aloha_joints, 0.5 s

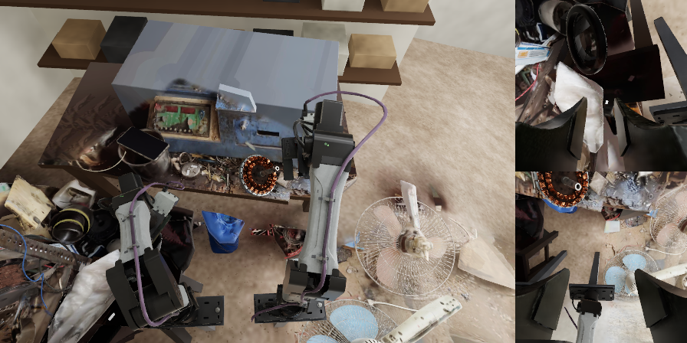R joints -11 86 111 -87 -6 -11, 278 -193 315, 47 2 -88, 2 -100 -1, 87. L joints 23 80 54 -56 -3 56, 202 278 90, 11 11 -99, -52 -84 -15, 36. Camera -112 -42 984, 51 -3 -86, -5 -100 1
[0.405, 1.398, 0.947, -0.975, -0.056, 0.969, 0.41, -0.194, 1.503, 1.939, -1.525, -0.109, -0.189, 1.00]

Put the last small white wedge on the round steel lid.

[0.658, 1.329, 0.864, -1.043, -0.016, 0.920, 0.42, -0.194, 1.503, 1.939, -1.525, -0.109, -0.189, 1.00]
